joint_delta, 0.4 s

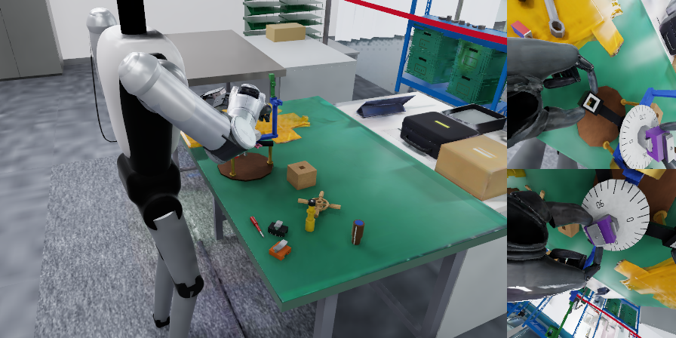R joints -47 -3 59 -79 37 43 20, 403 17 157, 3 4 -100, 78 63 4, 35, tips 72 131 68, 41 139 146, 26 99 68, 2 107 72, -20 113 68. L joints -3 6 -4 -81 -9 -25 2, 379 160 102, 11 -93 -35, -99 -11 0, 30, tips 51 -124 90, 6 -132 147, -8 -97 68, -29 -99 69, -49 -97 67. Camera -161 -1176 768, 38 77 -51, 90 -44 0

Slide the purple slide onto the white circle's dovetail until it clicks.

R505506503495501501508465t500500500i500499500m500500500r500500500 L500500500500500500500470t500500500i500500500l500500500
